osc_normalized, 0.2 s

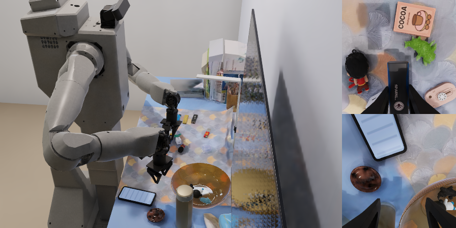R 340 -334 138, 1 0 -100, 51 86 0, 55. L 348 45 62, -5 -26 -96, -98 18 0, 23. Camera 497 -1544 1304, -7 82 -56, 100 9 0

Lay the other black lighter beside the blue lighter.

[0.000, 0.000, 0.000, 0.000, 0.000, 0.000, -0.24, -0.004, 0.041, -0.003, 0.000, 0.000, 0.000, 1.00]
